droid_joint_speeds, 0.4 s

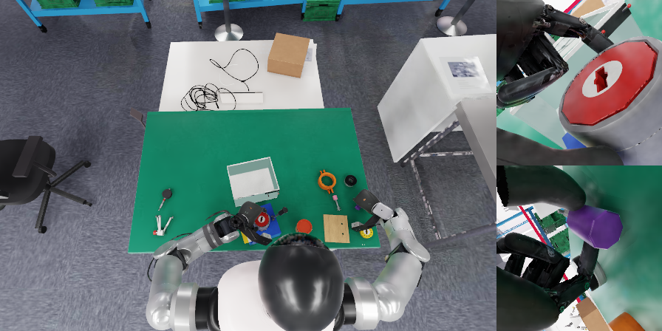R joints -35 -45 56 -36 71 -27 -25, 399 -503 12, 33 -34 -88, 72 69 0, 20, tips 35 137 98, 45 137 145, 30 99 79, 7 105 80, -18 110 73. L joints -34 16 -64 -100 -54 -42 18, 309 13 123, 0 -1 -100, -88 48 -1, 70, tips 87 -111 117, 95 -166 138, 48 -91 76, 27 -99 79, 11 -103 74. Camera 51 53 1287, 42 0 -91, -4 -100 -2

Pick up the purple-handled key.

[0.12, -0.52, -0.07, -1.27, -0.27, 0.81, -0.03, 1.00, 0.000, 0.000, 0.000, 0.000, 0.000, 0.000, 0.000, 0.000, 0.000, 0.000, 0.000, 0.000, 0.000, 0.000, 0.000, -0.02, -0.02, 0.01, 0.03, 0.01, 0.00, -0.01, 0.03, 0.017, 0.064, 0.030, 0.000, -0.002, 0.000, 0.000, 0.000, 0.000, 0.000, 0.000, 0.000, 0.000, 0.000, 0.000]
